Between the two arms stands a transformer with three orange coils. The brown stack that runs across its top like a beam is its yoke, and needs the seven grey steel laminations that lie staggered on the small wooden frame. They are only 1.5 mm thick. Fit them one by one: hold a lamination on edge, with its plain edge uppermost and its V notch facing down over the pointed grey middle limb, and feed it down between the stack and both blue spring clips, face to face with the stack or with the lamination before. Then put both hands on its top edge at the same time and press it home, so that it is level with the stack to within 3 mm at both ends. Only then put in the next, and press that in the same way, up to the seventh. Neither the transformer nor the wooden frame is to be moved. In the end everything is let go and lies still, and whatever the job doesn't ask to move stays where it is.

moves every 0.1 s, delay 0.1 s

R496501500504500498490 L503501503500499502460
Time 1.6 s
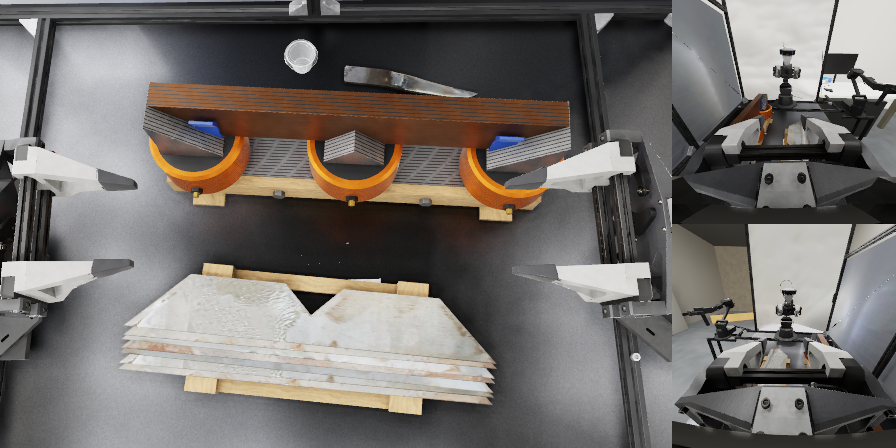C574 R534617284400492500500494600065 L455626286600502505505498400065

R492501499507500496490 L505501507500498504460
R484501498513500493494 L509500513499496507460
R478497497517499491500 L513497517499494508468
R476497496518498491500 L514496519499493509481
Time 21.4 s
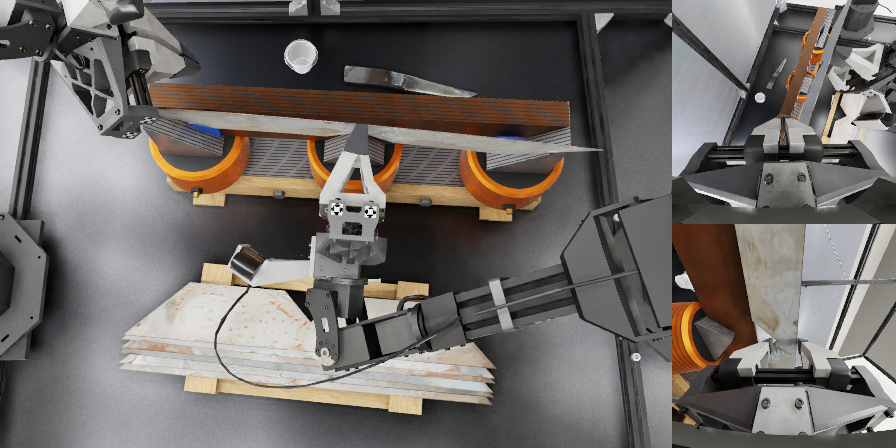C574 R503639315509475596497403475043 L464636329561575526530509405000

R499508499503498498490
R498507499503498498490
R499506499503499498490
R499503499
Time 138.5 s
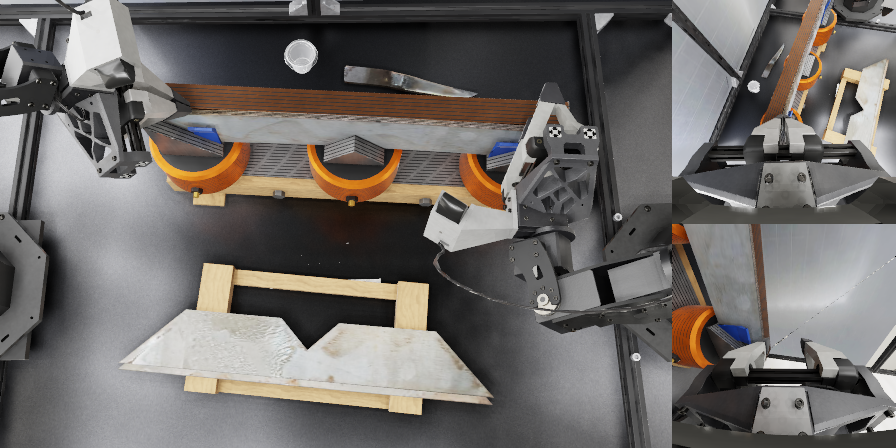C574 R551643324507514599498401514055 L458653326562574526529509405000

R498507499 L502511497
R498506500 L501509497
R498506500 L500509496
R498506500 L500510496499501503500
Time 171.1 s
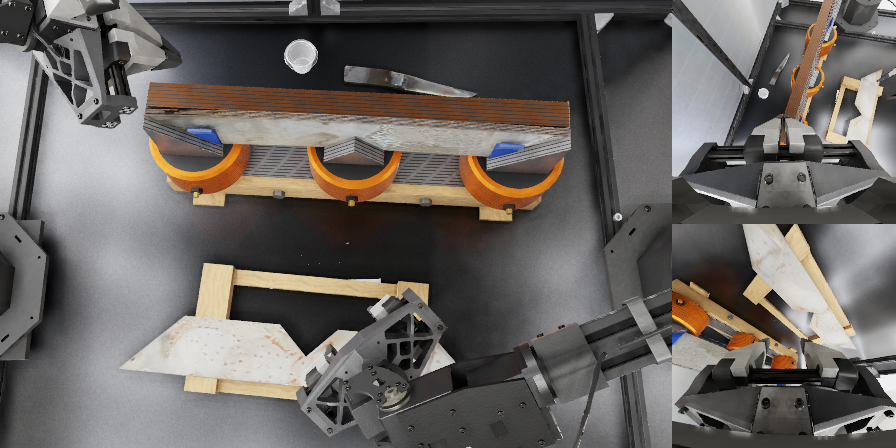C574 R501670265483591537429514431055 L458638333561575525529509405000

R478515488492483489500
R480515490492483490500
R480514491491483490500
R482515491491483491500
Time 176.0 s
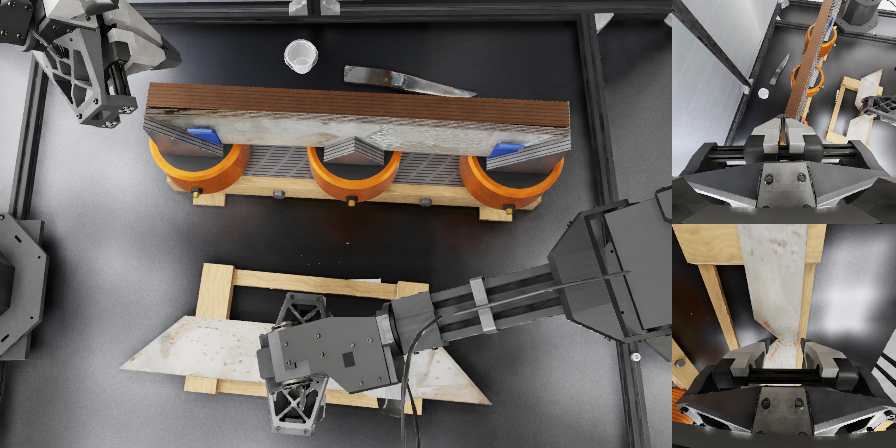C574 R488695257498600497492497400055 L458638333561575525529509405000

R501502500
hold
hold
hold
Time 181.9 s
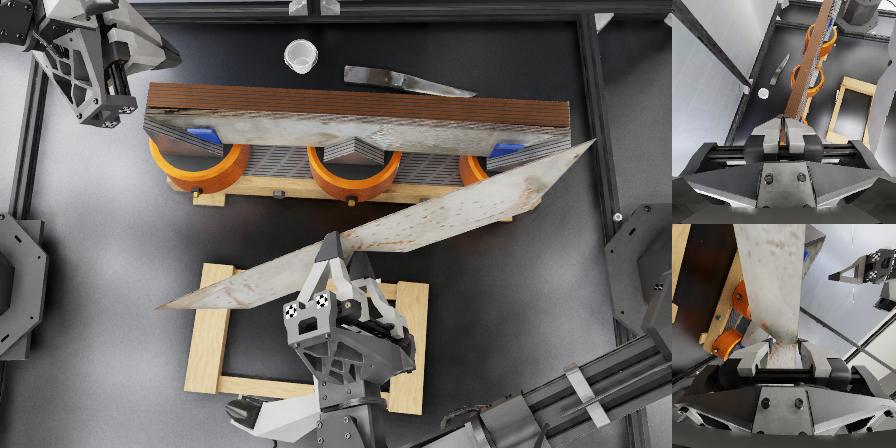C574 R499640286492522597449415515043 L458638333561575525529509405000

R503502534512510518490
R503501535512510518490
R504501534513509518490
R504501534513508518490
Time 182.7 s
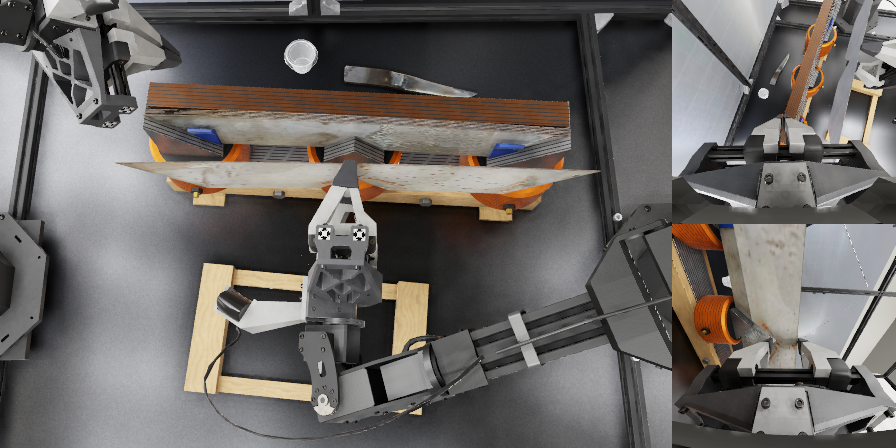C574 R501642306506498600494400498043 L458638333561575525529509405000

R502497517513500502490
R502497516512500501490
R502497515511501500490
R502498514510501500490
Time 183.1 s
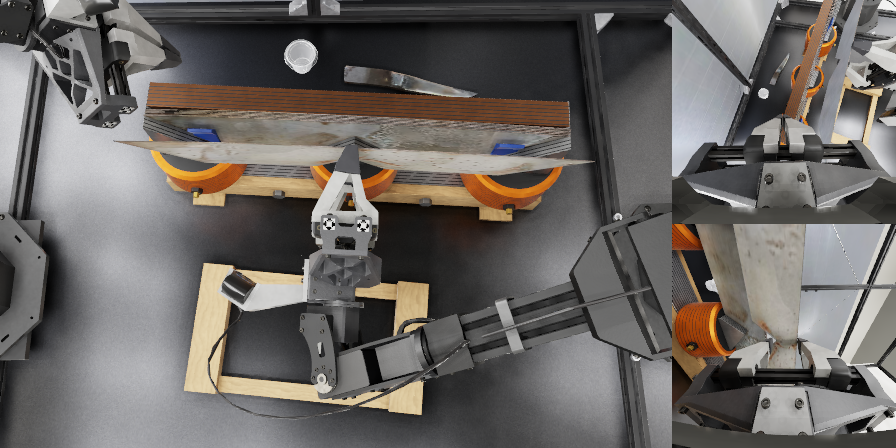C574 R501641310507487599498401487043 L458638333561575525529509405000

R503498510508500500490
R502498510507500499490
R502498511508500499490
R502497511508500499490
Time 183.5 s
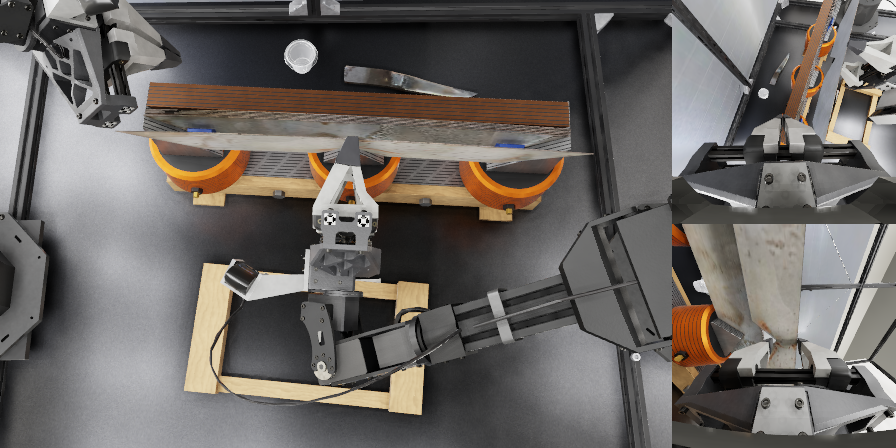C574 R501641312507479598498402479043 L458638333561575525529509405000

R503497509506500499490
R502498506504500499490
R502498504503500500490
R502499504
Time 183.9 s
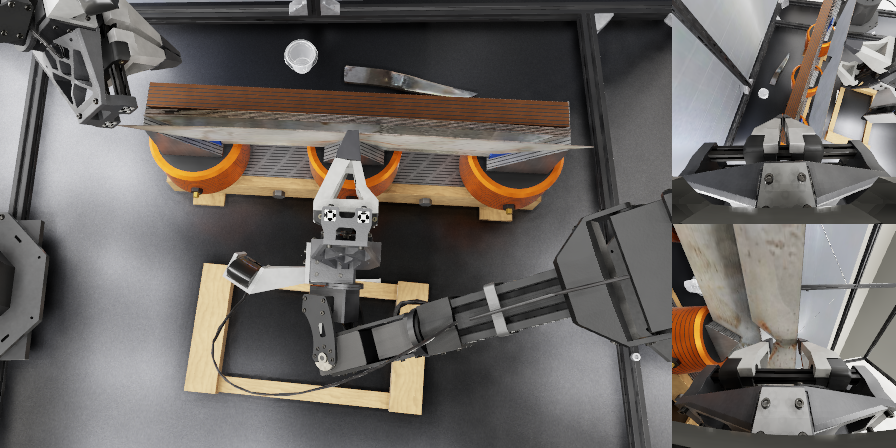C574 R501641314507475597497403475043 L458638333561575525529509405000

R502499504
R501499504
R501499502
hold
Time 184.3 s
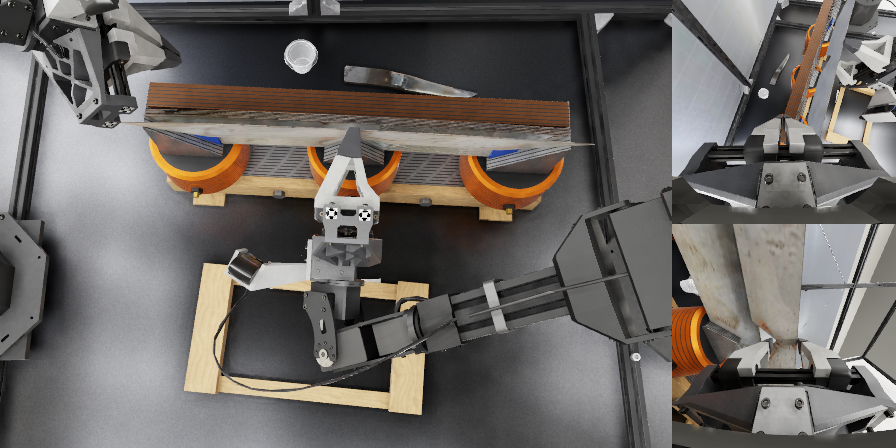C574 R502641315507474596497404474043 L458638333561575525529509405000

hold
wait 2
R500502505
R500503509
R500503511
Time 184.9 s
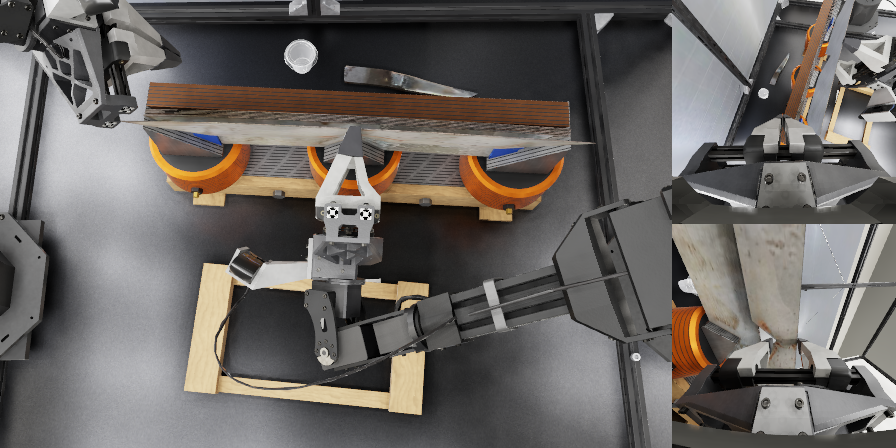C574 R502641316507473596497404473043 L458638333561575525529509405000

R501503511
R501504508
R500504505
R499505503
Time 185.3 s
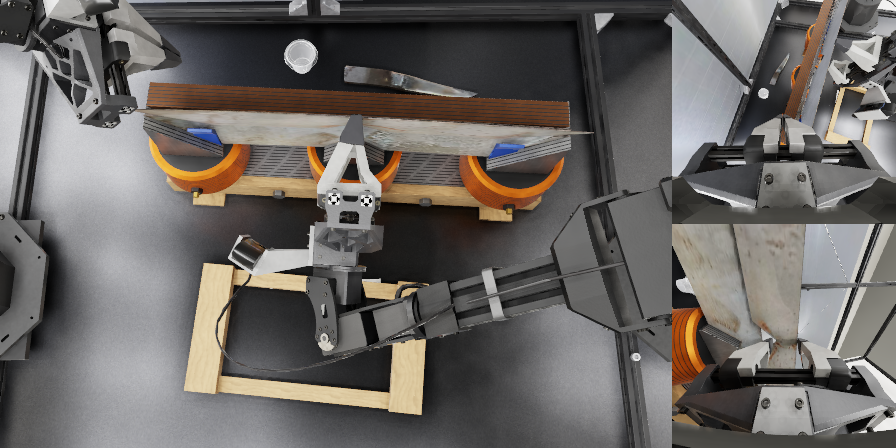C574 R502642319507473596497404473043 L458638333561575525529509405000

R499508502
R499510501
R500512501
R500510501
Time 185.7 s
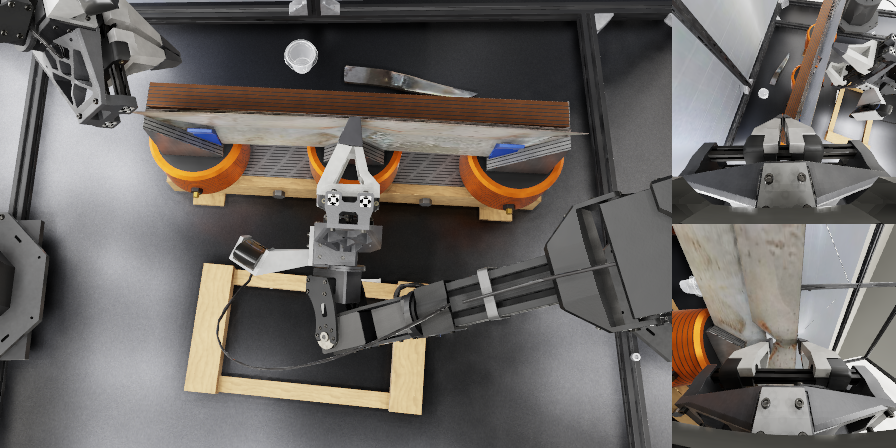C574 R502644319507473596497404473043 L458638333561575525529509405000

R501509502497501500490
R501508502496501500490
R500509503494500500490
R500508502495500500490
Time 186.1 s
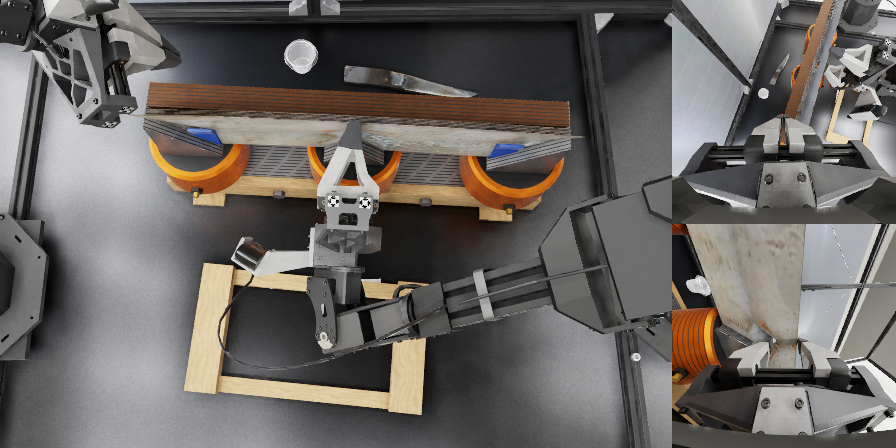C574 R502647320507474596497403474043 L458638333561575525529509405000

R500509502493500501490
R501510503491500501490
R501508503492501501490
R501503501495501500490
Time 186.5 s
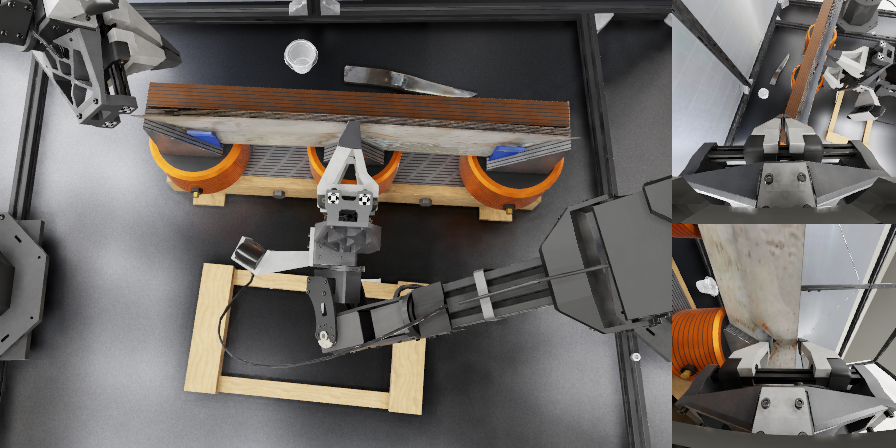C574 R502649320506478597497402479043 L458638333561575525529509405000

R501500501497501500490
R501500501497501501490
R501500501497501501490
R501498500497501501514
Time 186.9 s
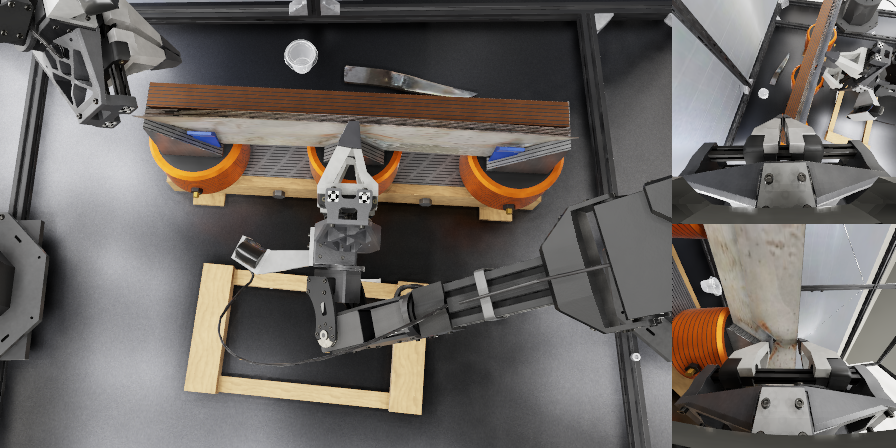C574 R502650320506481598497402481043 L458638333561575525529509405000

R501496499498500501513
R507491494494500500509
R512485489491500501500
R523479488491499501500
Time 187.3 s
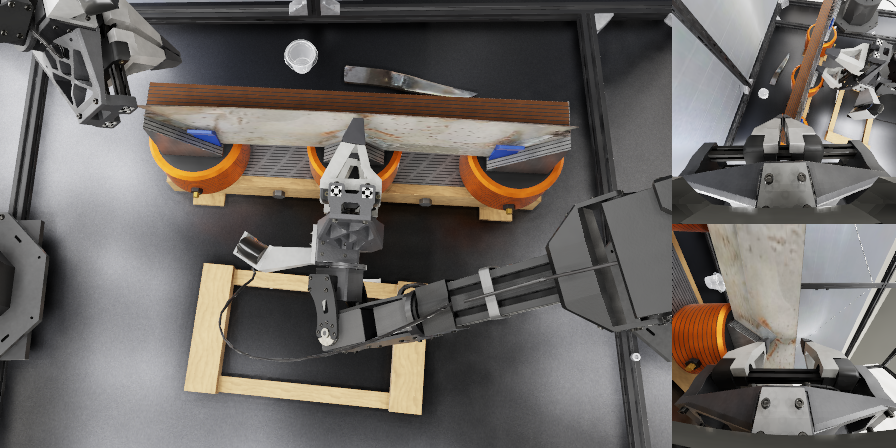C574 R504650321508487599497401487055 L458638333561575525529509405000

R530477491492498501500
R534476495492498501500
R525483498494499501500
R526484498495499500500 L500501498
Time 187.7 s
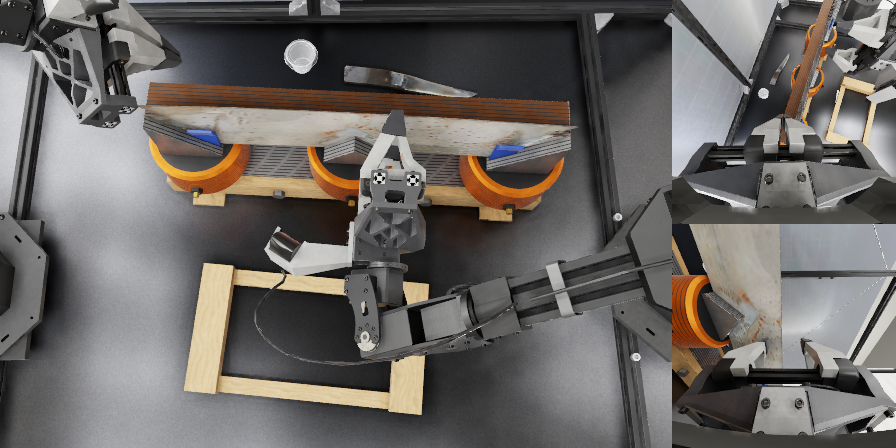C574 R514643319508497600498400497055 L458638333561575525529509405000

R530484499494499499500 L500502495
R535480499493498500500 L499503494
R525486499495498500500 L499503493
R526489500495498500500 L499504492
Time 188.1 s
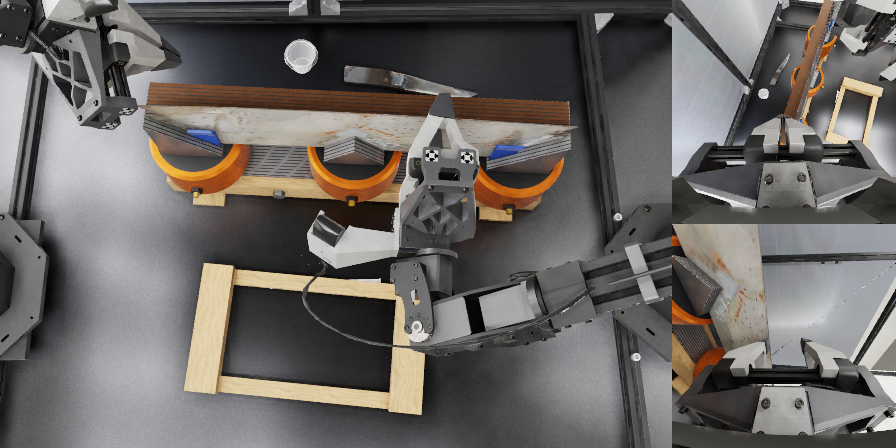C574 R524637319508505600499400505055 L458638332561575526529509405000

R531491501494498499500 L498505492
R537489502493498499500 L498506491
R525493500496498499500 L499505493
R525494501 L499505492
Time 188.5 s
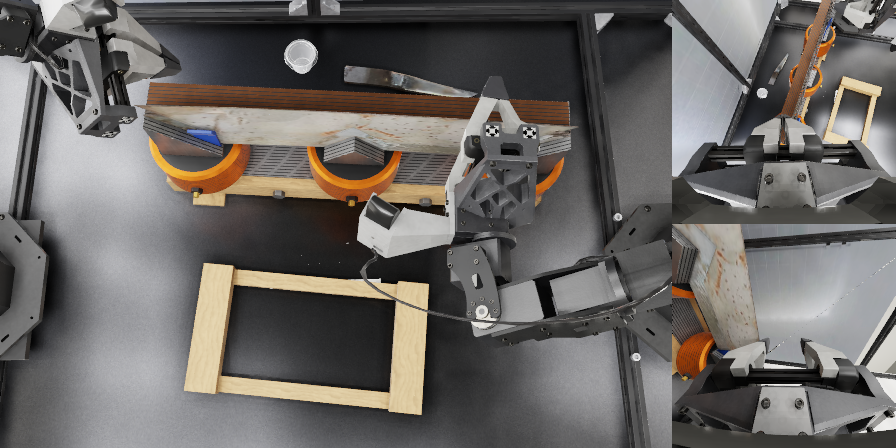C574 R536633321507513599500401513055 L458639331561575526529509405000

R530496502 L498506490
R522497501 L498506491
R518499502 L498505491
R517500502 L498506490
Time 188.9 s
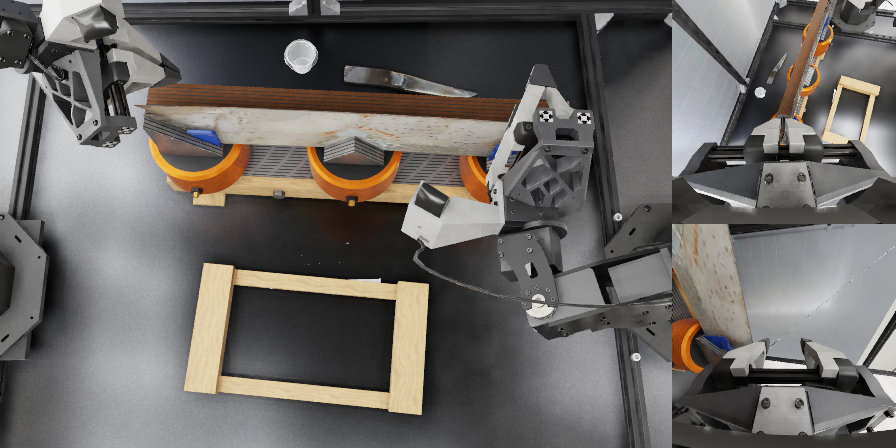C574 R545631322507515599500401515055 L458639329561575526529509405000

R515503502 L498507488
R510505501 L498507487
R504509500 L498511491
R501511499 L498514494
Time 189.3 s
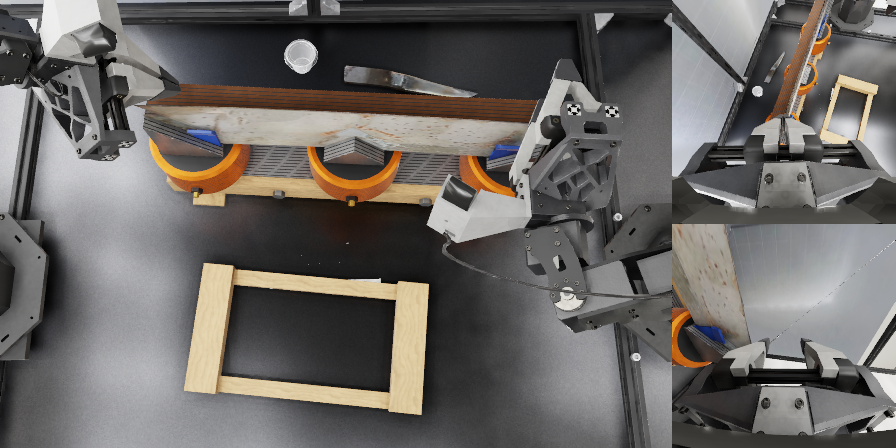C574 R550631323507515599500401515055 L458640326561575526529509405000

R499515498 L499517497
R498518498 L499520498
R497520498 L500521497
R497521498 L500523497
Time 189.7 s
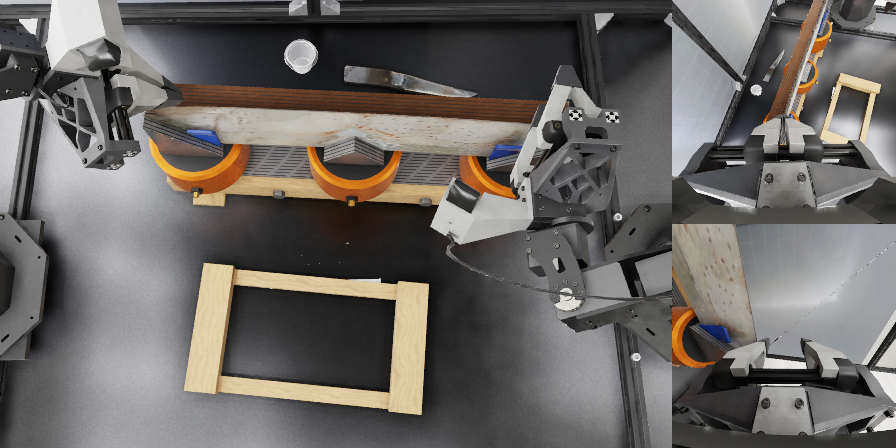C574 R552635324507515599501401515055 L458645325562574526530509405000

R497515498 L500518497
R497514497 L499518497
R497515497 L499518497
R498515498 L499518497
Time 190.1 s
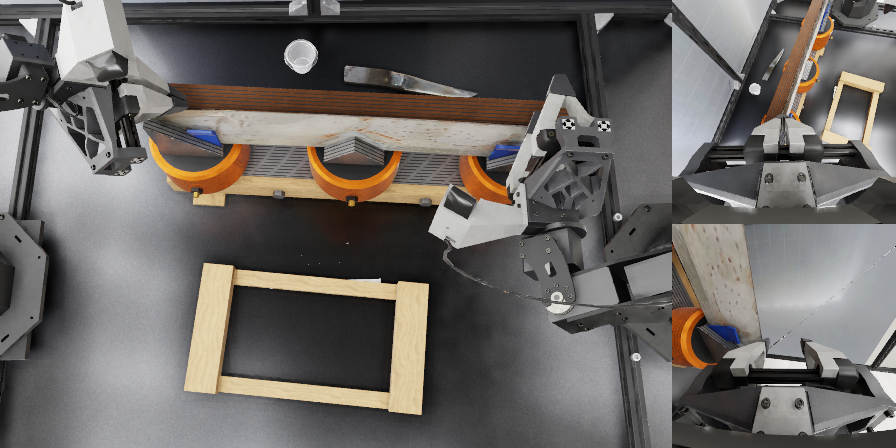C574 R552639324507515599501401515055 L458648325562574526530509405000

R498514498 L499517497
R497513498 L500516497
R497512498 L499515497
R498511498 L500515497
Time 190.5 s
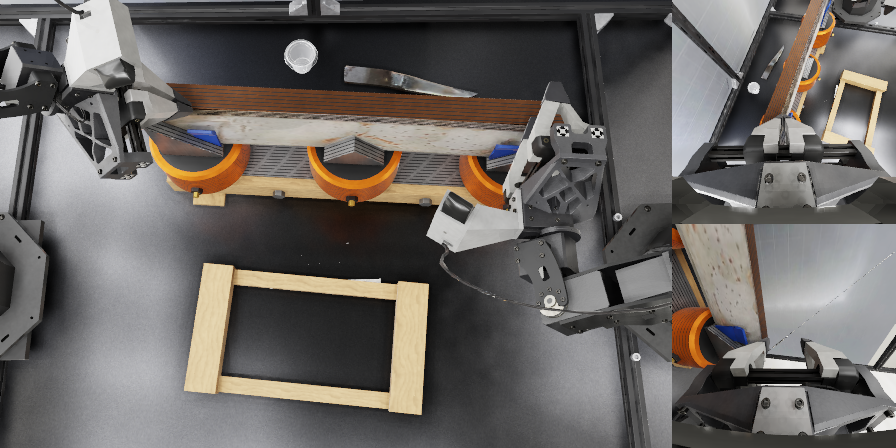C574 R552642323507515599501401515055 L458651325562574526530509405000

R498512498 L500515497
R498509498 L500513496
R498507499 L499511496
R499507499 L498510496499501503500
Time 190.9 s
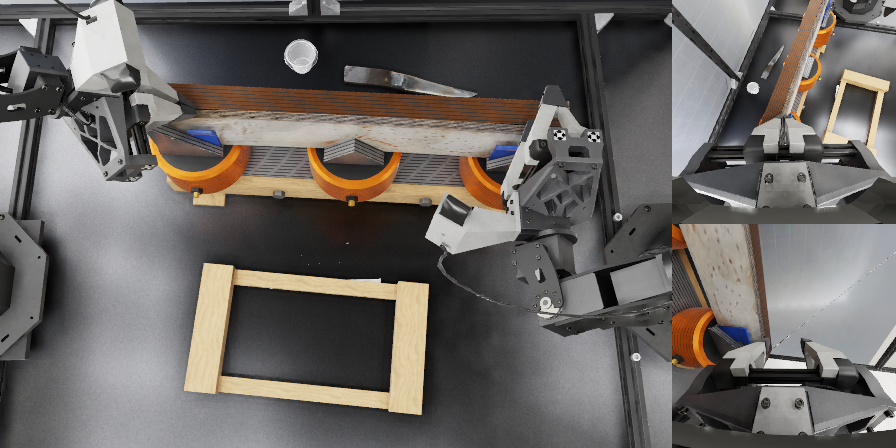C574 R551643323507514599501401514055 L459653325563573526530509405000

R499507499 L498511496499501503500
R499507498 L498510496499501503500
R498507498 L498509496
R498506499 L498509497
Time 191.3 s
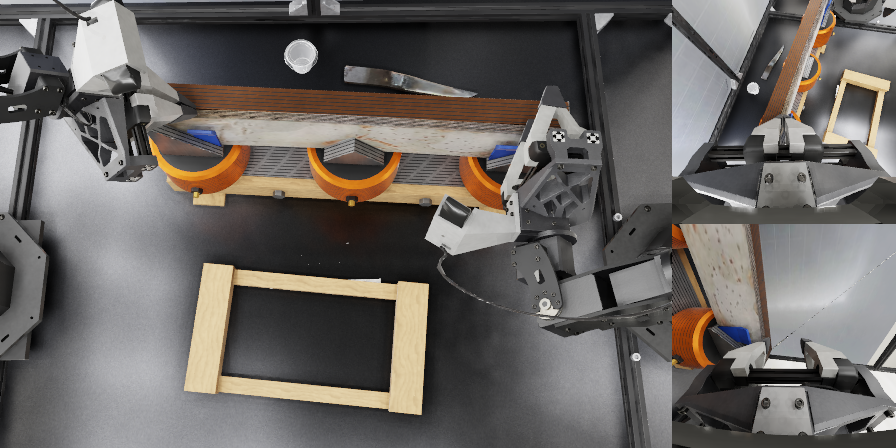C574 R551643323506513599500401513054 L459653325563573527529509405000

R499506499 L498509496
R499506499 L498508496
R499506499 L498509497
R499506499 L498509497
R499506499 L498509497
R499506499 L498509497
R499506499 L498509497
R499506499 L498509497
R499506499 L498509497
R498498497 L498501498
R498490495 L497493499
R494480482499500499511 L497481507499501502540
R490471470500500500510 L498468516500500501540
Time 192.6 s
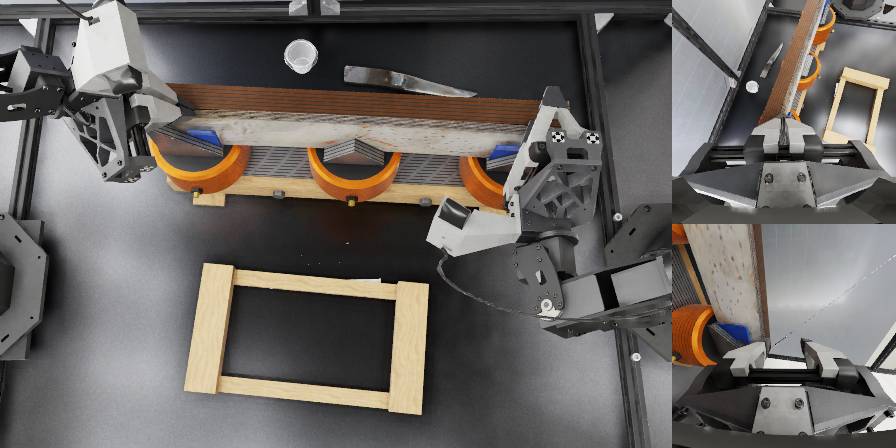C574 R552642322507514599498401514057 L458653325561575525528509404005

R489475466500499501506 L498465524501499499540
R490484470 L498471524501499498534
R492490476 L499478521500499498521
R492493480 L500482518500498498509
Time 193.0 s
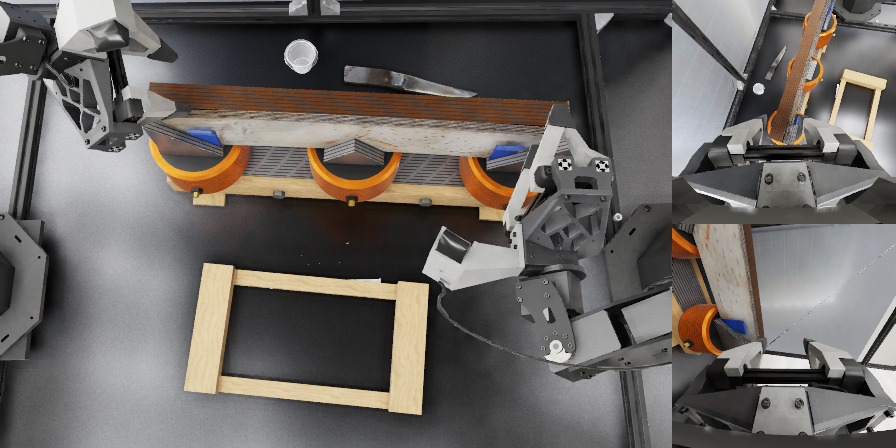C574 R549635313506515599499401515065 L457645330560576524527509404060

R493494483 L500484514
R493496486 L500486512
R494497488 L500488512
R494497489 L500489512
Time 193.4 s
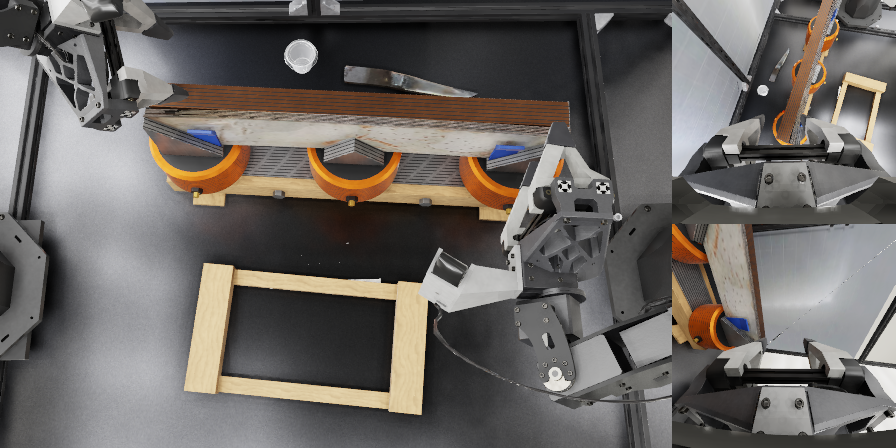C574 R548634308507515599499401515065 L457642334560576524528508404065

R494497489 L500488511
R494497489 L500488511
R494498490 L500489510
R495498492 L500490508
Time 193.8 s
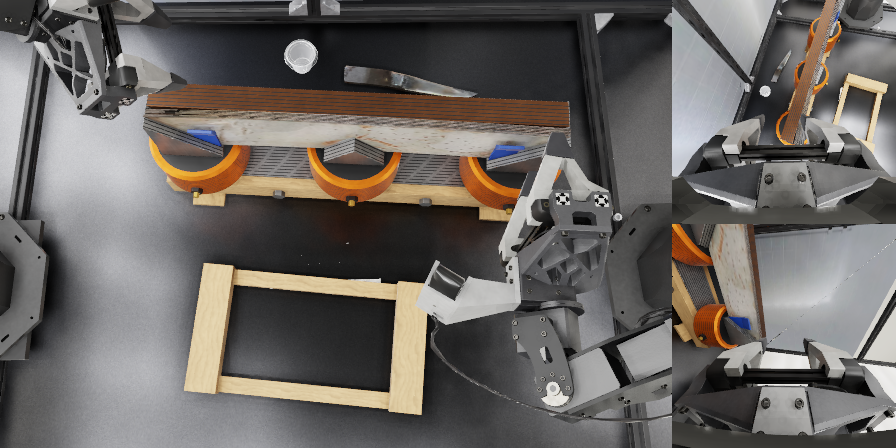C574 R547633305507515599499401515065 L457641336560576524528508404065

R496498495 L500491506
R497499496 L500492505
R496499496 L500492505
R496498497 L500492505
R497498497 L500492505
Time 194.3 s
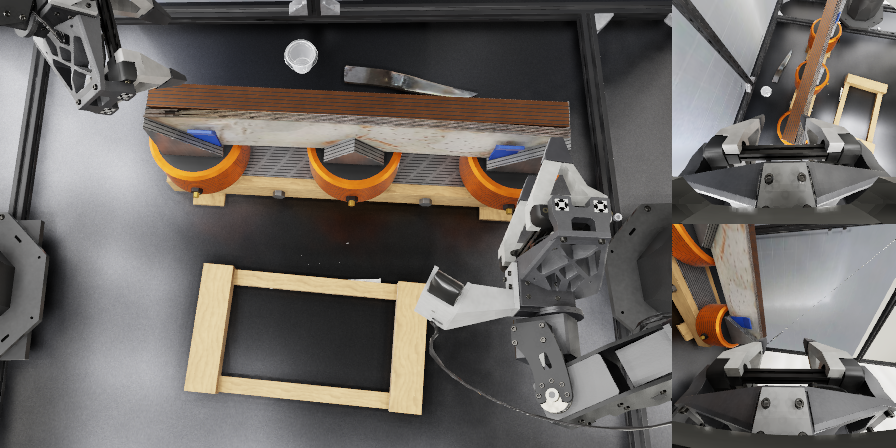C574 R547633304507515599499401515065 L457640337560576524528508404065

R497499498 L500494503
R498499499 L500496501
L500497500
hold
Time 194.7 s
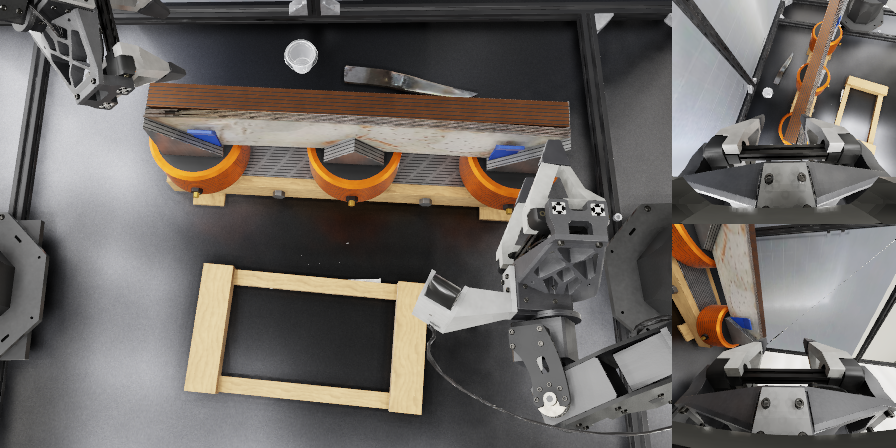C574 R546633303506514599499401514065 L457639338561576525529508405065

hold
hold
hold
hold
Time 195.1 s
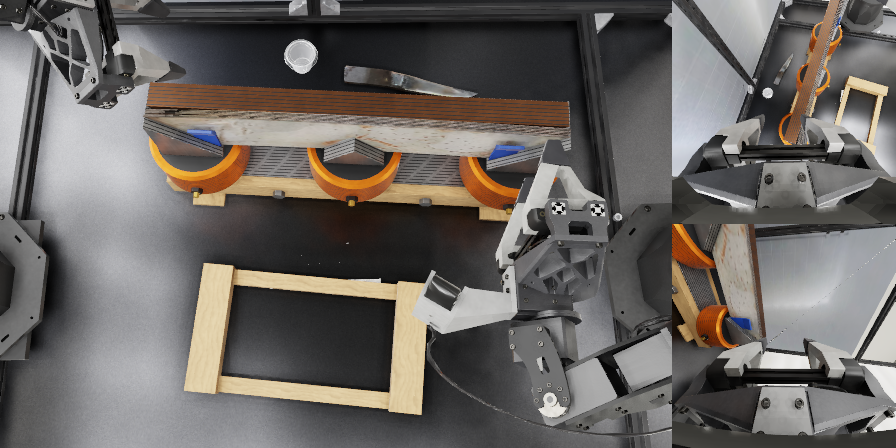C574 R546633303506514599499401514065 L457639338561575525529508405065

hold
hold
hold
hold
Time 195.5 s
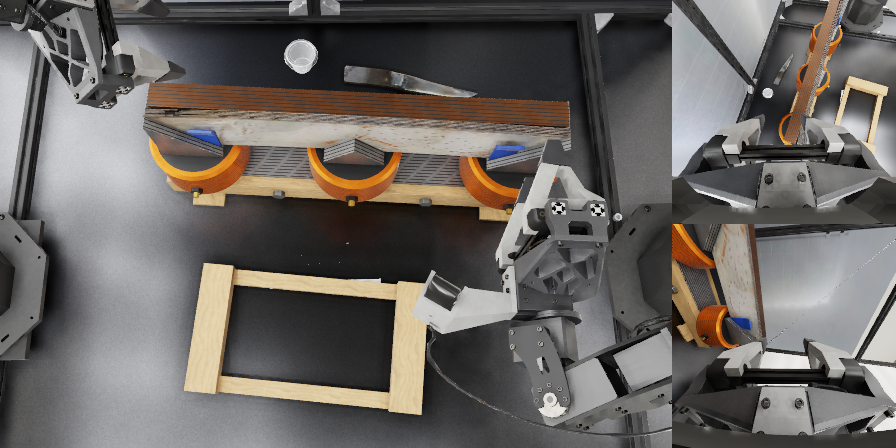C574 R546633303506514599499401514065 L457638338561575525529509405065

hold
hold
hold
hold
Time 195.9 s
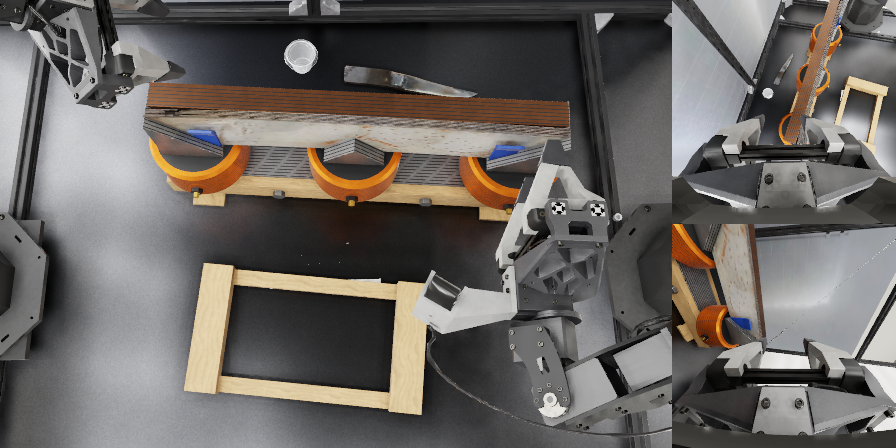C574 R546633303506514599499401514065 L457638338561575525529509405065

done
